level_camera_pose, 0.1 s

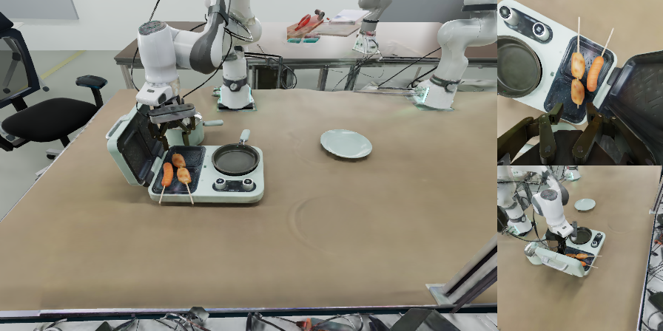R -239 506 715, -2 100 2, -91 -1 -42, 49. Camera 619, 0 64 77, 100 0 0
R440626429498600502409499458049

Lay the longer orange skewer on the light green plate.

R440626426501600500410500457049
